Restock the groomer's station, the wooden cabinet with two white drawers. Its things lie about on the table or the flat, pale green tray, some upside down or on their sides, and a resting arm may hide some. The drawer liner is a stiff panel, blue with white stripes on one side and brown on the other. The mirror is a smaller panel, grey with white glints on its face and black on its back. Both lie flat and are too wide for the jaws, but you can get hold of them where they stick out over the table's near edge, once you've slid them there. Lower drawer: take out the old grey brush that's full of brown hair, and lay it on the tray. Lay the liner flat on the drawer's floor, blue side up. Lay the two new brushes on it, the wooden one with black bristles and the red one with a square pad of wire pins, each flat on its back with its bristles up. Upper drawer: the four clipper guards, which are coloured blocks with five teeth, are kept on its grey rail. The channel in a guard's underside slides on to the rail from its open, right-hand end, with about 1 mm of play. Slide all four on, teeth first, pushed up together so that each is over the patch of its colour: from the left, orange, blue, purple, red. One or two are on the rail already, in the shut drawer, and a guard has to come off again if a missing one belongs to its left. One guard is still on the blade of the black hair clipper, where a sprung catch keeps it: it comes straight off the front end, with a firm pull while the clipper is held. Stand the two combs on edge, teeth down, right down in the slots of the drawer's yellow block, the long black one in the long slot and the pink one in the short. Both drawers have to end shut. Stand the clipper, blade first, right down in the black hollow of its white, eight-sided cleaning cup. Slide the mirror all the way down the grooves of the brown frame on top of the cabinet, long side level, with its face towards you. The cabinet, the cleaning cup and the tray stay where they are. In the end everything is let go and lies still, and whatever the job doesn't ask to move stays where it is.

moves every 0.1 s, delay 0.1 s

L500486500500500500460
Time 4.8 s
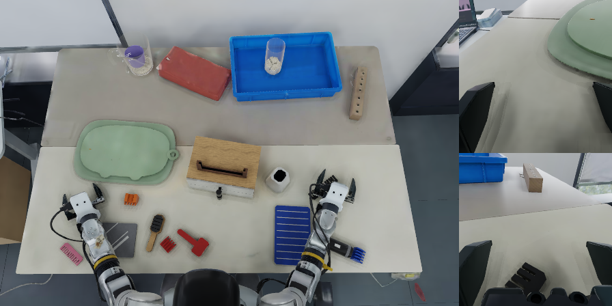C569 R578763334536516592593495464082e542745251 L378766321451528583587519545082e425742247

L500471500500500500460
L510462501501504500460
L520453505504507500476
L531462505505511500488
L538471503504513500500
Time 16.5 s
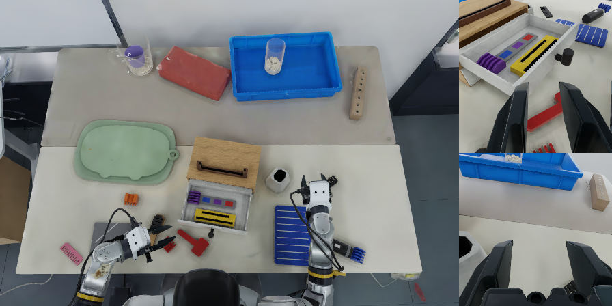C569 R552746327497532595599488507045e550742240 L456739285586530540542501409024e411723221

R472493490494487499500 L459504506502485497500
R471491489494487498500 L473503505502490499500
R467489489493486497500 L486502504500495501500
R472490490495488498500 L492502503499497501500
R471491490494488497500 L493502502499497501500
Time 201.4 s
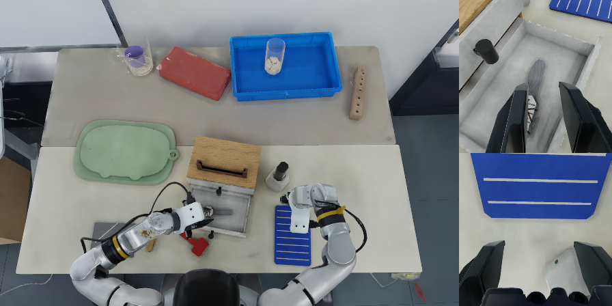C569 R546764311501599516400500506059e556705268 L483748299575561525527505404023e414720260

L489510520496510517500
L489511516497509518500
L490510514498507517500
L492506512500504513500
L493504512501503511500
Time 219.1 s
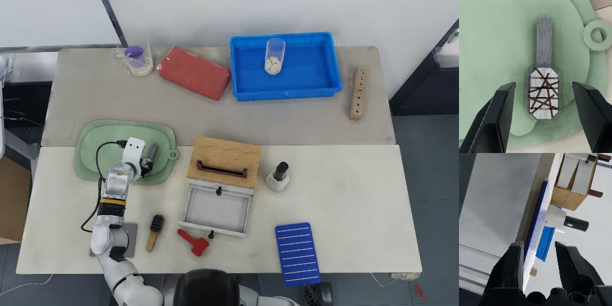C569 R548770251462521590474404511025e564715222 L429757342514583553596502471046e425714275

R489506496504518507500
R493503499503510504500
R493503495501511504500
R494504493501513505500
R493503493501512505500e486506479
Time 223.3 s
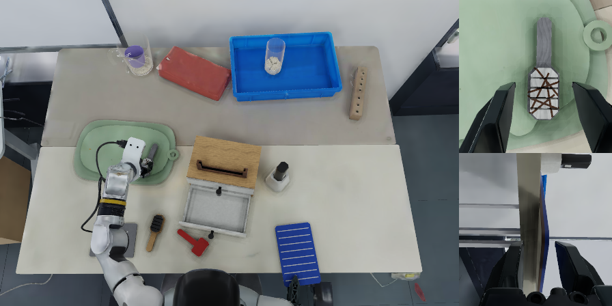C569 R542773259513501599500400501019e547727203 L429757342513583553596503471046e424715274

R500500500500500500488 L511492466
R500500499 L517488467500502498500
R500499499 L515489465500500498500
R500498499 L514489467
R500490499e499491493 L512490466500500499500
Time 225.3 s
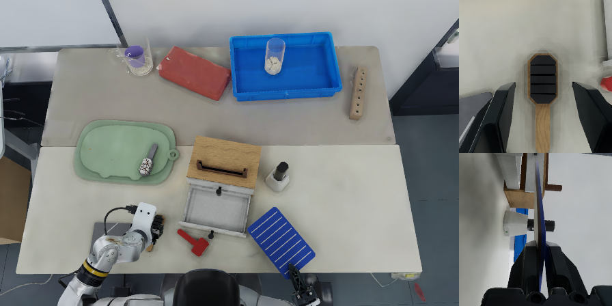C569 R535754266456499590495400497005e562708214 L440758295513586549596501473046e408722240

R478491518500479497496 L500502498
R480491521499478496496
R481490523499478496496
R486489525498480495496
R491488527496481494496
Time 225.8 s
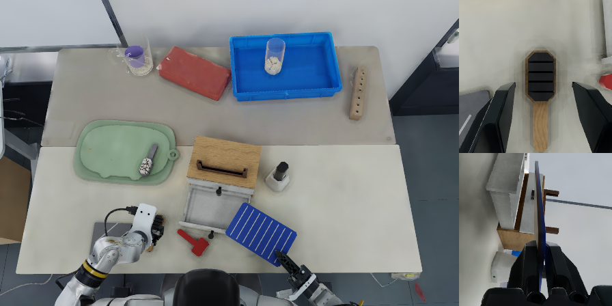C569 R525751274428505570489401497005e566705225 L441758294513587548596500473046e407720240

R497489530495484493496 Le497491500
R500490530495487493496 Le497490500
R501492525495490494496
R502494521495493495496
R502496518496495496496
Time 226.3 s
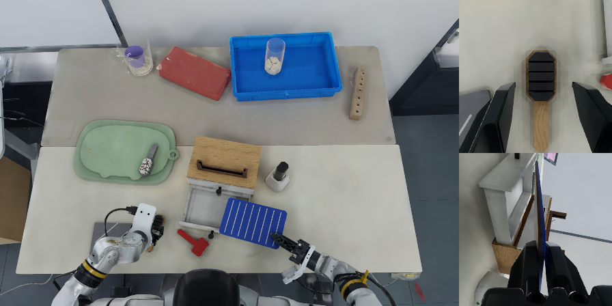C569 R523749285416519550478402501005e567702235 L441758294513587548596501473046e407717240

R502497515497497497496
R502496513498498497496
R502496512498498497496
R501494514499498498496 Le498492501
R501493515500498499496 Le498492501
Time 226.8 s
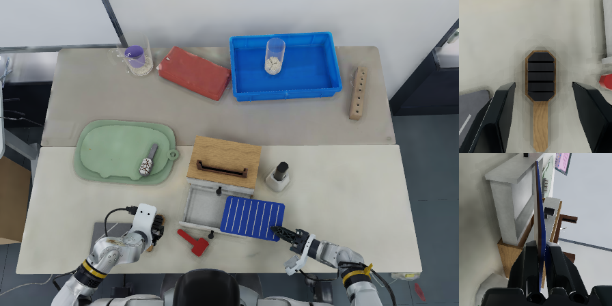C569 R523750289414528543472404506005e567705237 L441758294513587548596500473046e406717240

R501494513500498498496
R502494509
R502494507
R502494505
R502494506
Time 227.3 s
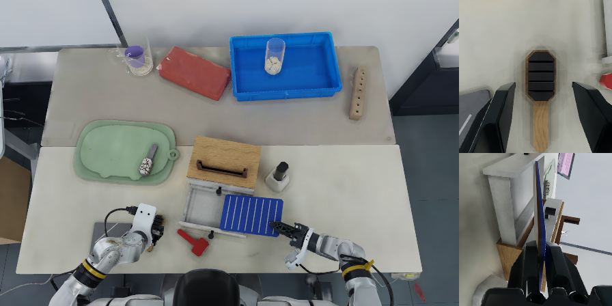C569 R523749291413530540470405507005e567708239 L441758294513587548596500473046e406716240

R502494506
R502494506
R502494505
R502494505
R501495504
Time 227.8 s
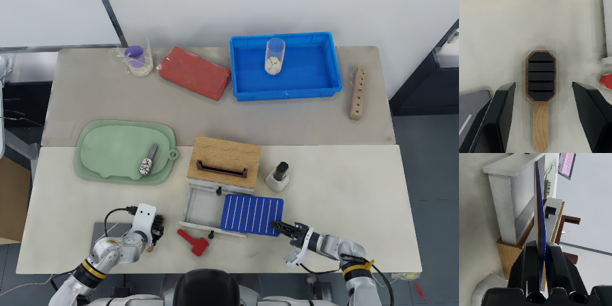C569 R524749292414531540469405507005e567708239 L441758294513587548596500473046e406715240

R500496503
R499496502
R499497501
R499498500
hold
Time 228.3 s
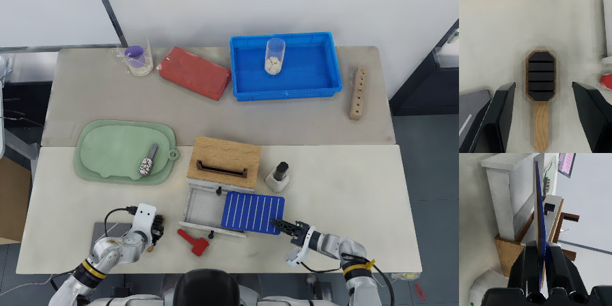C569 R524748293414530541469405506005e567708239 L440758294513587548596501473046e406715240

hold
hold
hold
R488505502
R476509504
R468512506
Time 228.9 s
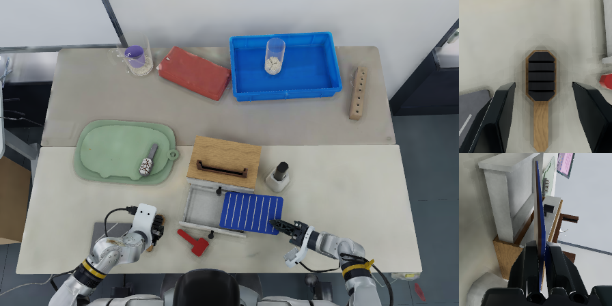C569 R522749293414529541470405505005e567709240 L440758294513587548596501473046e406715240

R467515505
R466515506
R468514505
R478510503
R483510502
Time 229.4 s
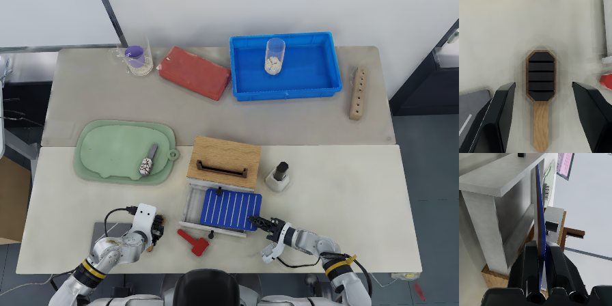C569 R508754296413529541471404505005e565719242 L440758294513587548596501473046e406715240

R484509502499500500496
R482508502
R486508501
R488507500
R490506500
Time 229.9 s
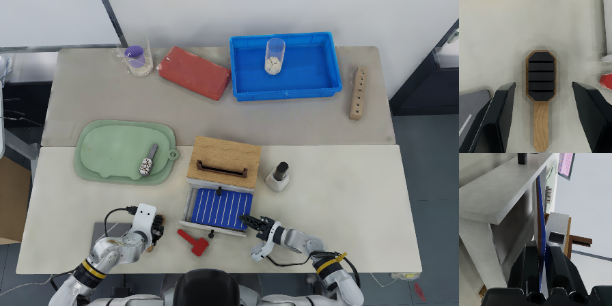C569 R502757297414528541472404507005e563724244 L440758294513587548596501473046e406715240

R490506500
R490505500
R490505500
R491505500
R494504499
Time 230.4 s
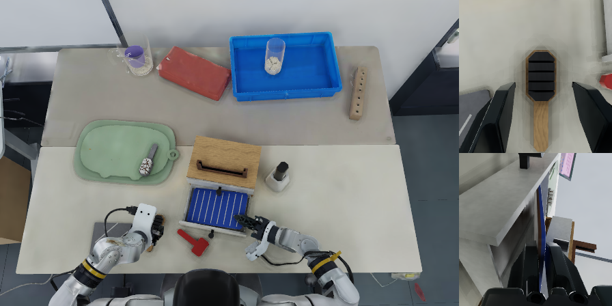C569 R498758298414528541472404507005e561727245 L440758294513587548596501473046e406715240

R496503499
R498502499
R498502499
R497501499
R497501499
R498501498
R499501498
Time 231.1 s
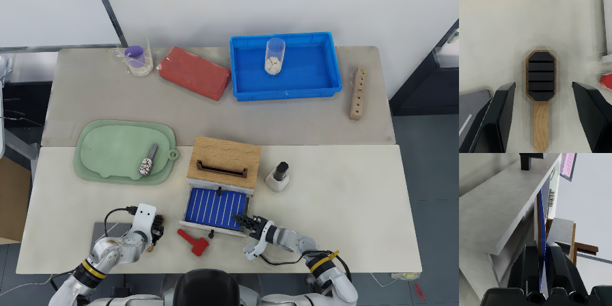C569 R497759298414529541471404506005e561728245 L440758294513587548596501473046e406715240

R499501498
R499504498499500492520
R500506498497500484520
R501506500496500480514
R501506501496501480500
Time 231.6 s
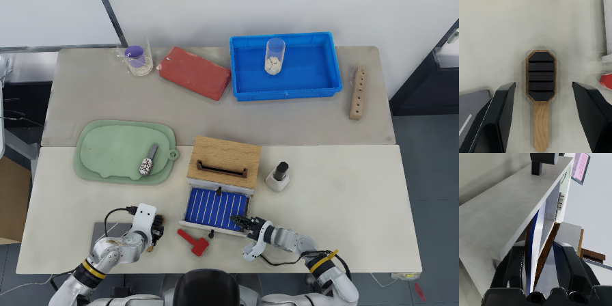C569 R497760297417540540459409507022e561727246 L440758294513587548596501473046e406715240

R501506500495501480500
R501506499495501480500
R505503498496501484500
R507500498497501489500
R510495498498501494500
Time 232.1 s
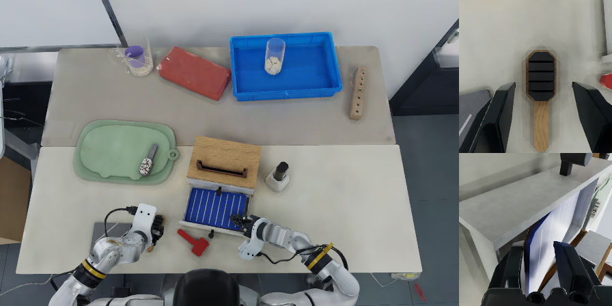C569 R499763297433564538435425511023e561724249 L440758294513587548596501473046e406715240

R512492499
R513488498
R512485498
R510476499
R509468499
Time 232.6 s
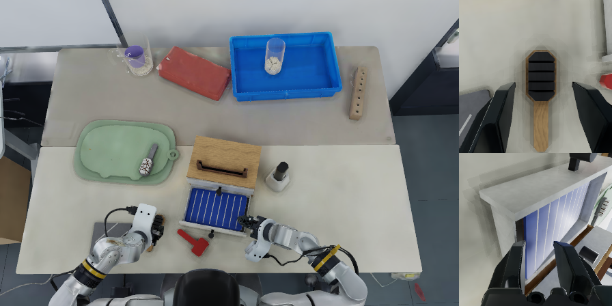C569 R504760296437568537431429513023e564719248 L440758294513587548596501473046e406715240

R505476500
R501486501
R499494502
R500496502
R500496502
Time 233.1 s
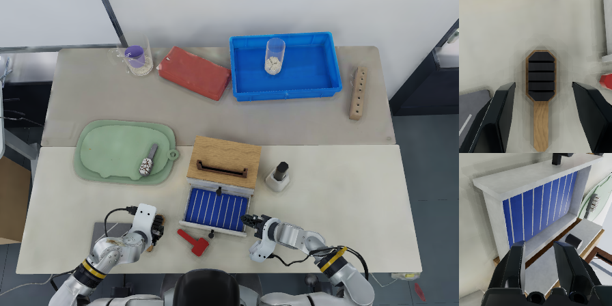C569 R506753295436567537432428513023e565713246 L440758294513587548596501473046e406715240

R500497502
R501497502
R501498502
hold
hold
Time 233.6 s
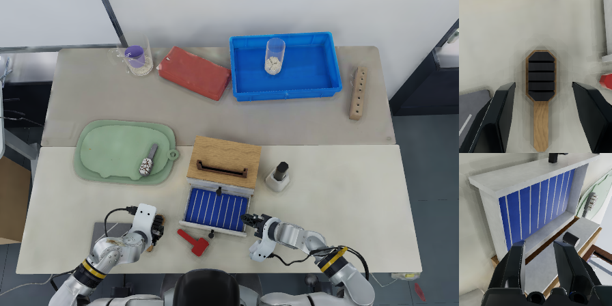C569 R506752296435567537432427513023e565713246 L440758294513587548596501473046e406716240

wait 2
L500507503
L500514504
L500517506
L500512503
L500509503
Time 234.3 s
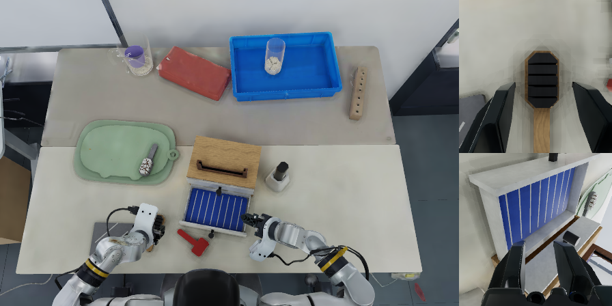C569 R506752296436567537432427513023e565713246 L441762295513587548596500473046e407718241

L500508503
L501509504
L501509504
L502508503
L502508503
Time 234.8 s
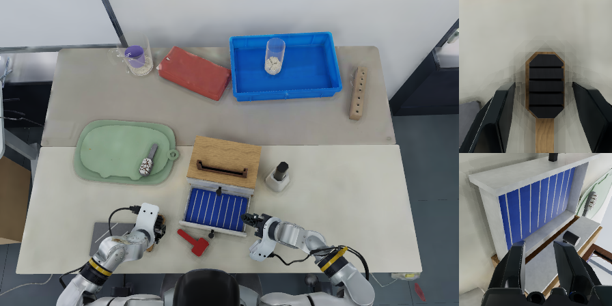C569 R506752296436567537432427513023e565713246 L441766296513587548596501473046e408721241

L502506503
L501503503
L501500502
L502499502
L502499502
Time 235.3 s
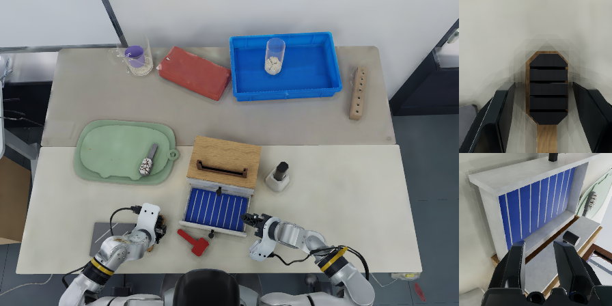C569 R506752296436567537432427513023e565713246 L441768296512587547596501473046e408722241

L502499502
hold
hold
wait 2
L500500500499500500460
L500500500499500500460
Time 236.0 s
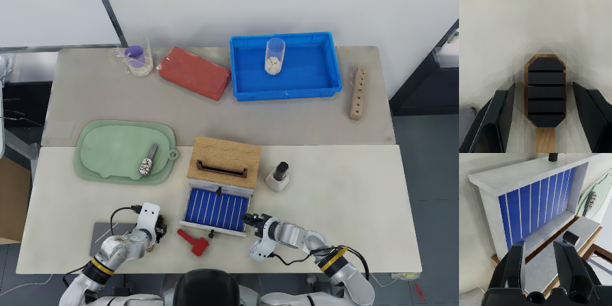C569 R506752296436567537432427513023e565713246 L441768297513587548596501473040e409723241

L500499499499500500467
L500497498499500500467
L501486497499501499467
L501476497
L505473491499507499490
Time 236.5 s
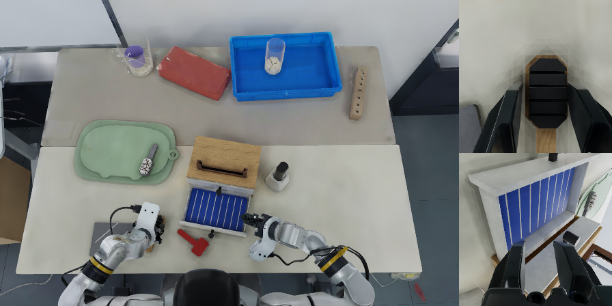C569 R506752296436567537432427513023e565713246 L441766296513588547596501473034e408721242

L510477484497513497490
L512483478496518497490
L515487476496521497490
L516490478497522497490
L513492481498522498490
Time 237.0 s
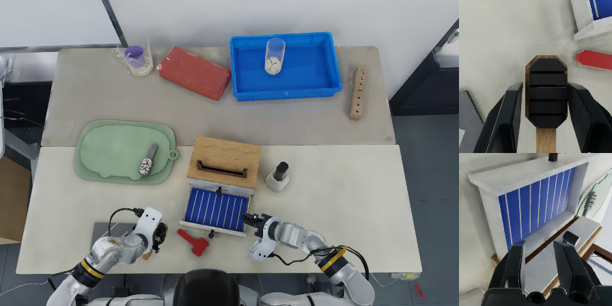C569 R506752296436567537432427513023e565713246 L446758288526589537588494452034e406714240

L511496484499522498490
L509499485500522499490
L507502487502521500490
L506504489504521500490
L506506493506520501490
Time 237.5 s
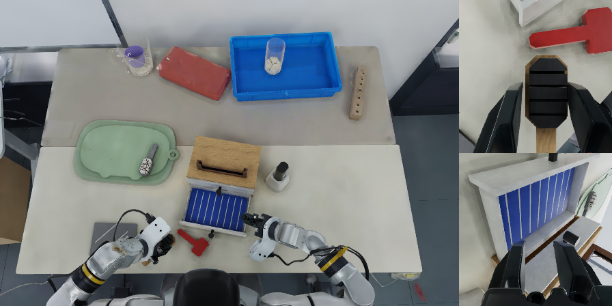C569 R506752296436567537432427513023e565713246 L451757281541588524567490426034e405713239

L506506496507518501490
L504507496505515502490
L502507496504512502490
L502507496504511502490e499490500
L502508496504511502490e499491501
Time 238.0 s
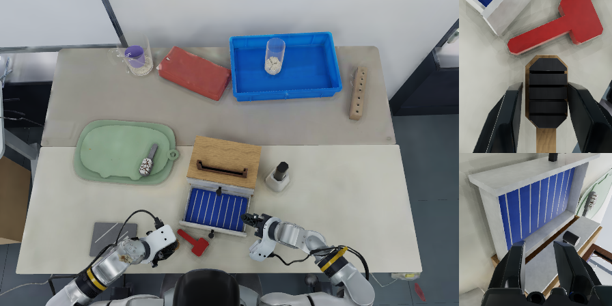C569 R506752296436567537432427513023e565713246 L454759279545587521548496412034e405712238

L503508496504511502490
L502506497502507501490
L499504499501503502490
L498502500
L498501500
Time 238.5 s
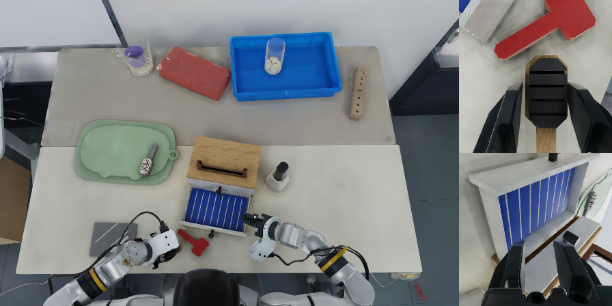C569 R506752296436567537432427513023e565713246 L456761278547586519538500407034e405710238

L498501500
L498501500
hold
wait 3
L500506500
L500510500
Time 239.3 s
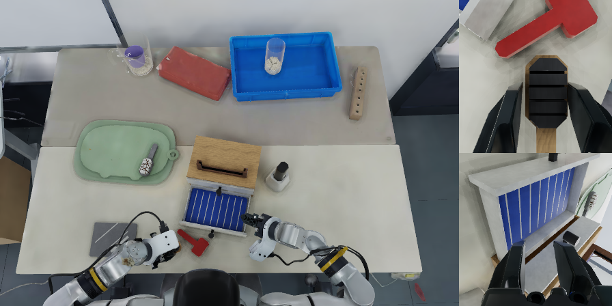C569 R506752296436567537432427513023e565713246 L455762278546587519538501407034e405711238

L501511501501500500490
L501509501
L502507501
L502507502
L502507501501500500490
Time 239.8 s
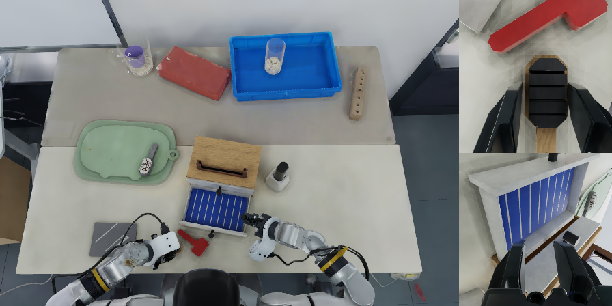C569 R506752296436567537432427513023e565713246 L455766277545587519538501407034e405713238

L502507501
L502505501
L502502501e500499504
Le500497503
hold
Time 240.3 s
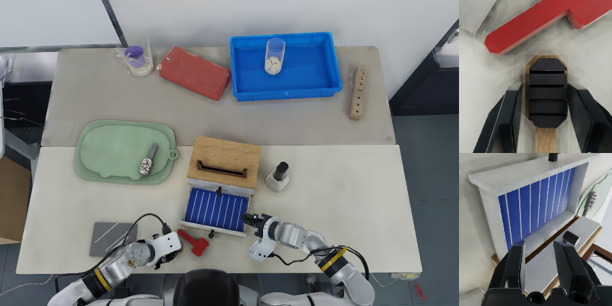C569 R506752296436567537432427513023e565713246 L455768278545587520537503407034e406714238

hold
hold
L500500500499499500516
L499499500499499500516
L497490498499499500514
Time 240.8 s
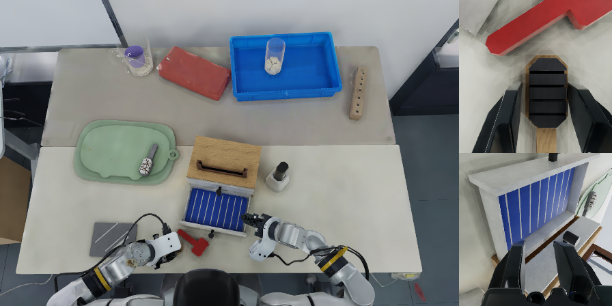C569 R506752296436567537432427513023e565713246 L455768278544587521537503407041e405713239

L497481497
L497474498499501501500
L498472499498501502500
L496480497495500508500
L496487496494500512500e503496525
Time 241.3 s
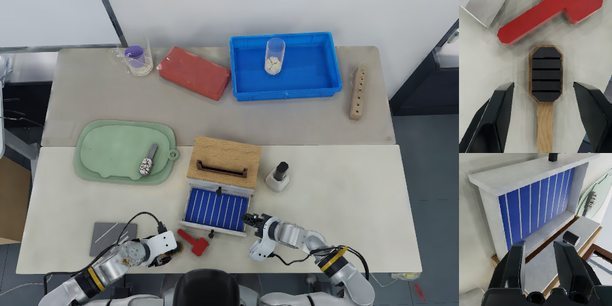C569 R506752296436567537432427513023e565713246 L452760277540590519537503407048e405706239

L498496494494499510500
L497505487492499505500
L498506489494499501500
L500502496
hold
